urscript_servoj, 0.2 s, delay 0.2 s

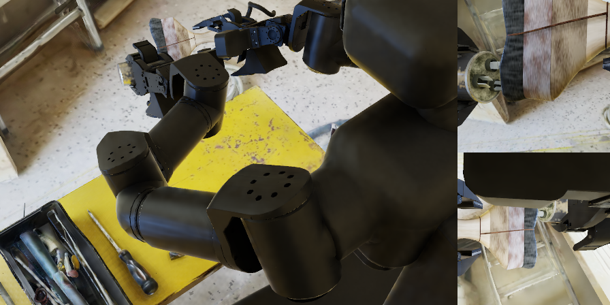R joints -29 -28 49 -95 23 28 21, 607 -60 203, 78 43 -46, 58 -22 78, 45. L joints -55 20 -88 -82 -31 61 -31, 642 96 169, 81 6 -59, -59 21 -78, 51. Camera -209 466 1168, 46 -34 -82, -59 -80 0
servoj([-0.5030, -0.4936, 0.8469, -1.6571, 0.3934, 0.4957, 0.3693]) # right
rq_move(146) # right
servoj([-0.9629, 0.3573, -1.5364, -1.4311, -0.5415, 1.0689, -0.5423]) # left
rq_move(130) # left

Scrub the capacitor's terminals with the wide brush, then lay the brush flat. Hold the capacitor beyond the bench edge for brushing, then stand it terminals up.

servoj([-0.3686, -0.4690, 0.9109, -1.6516, 0.4350, 0.4794, 0.2381]) # right
rq_move(255) # right
rq_move(232) # left
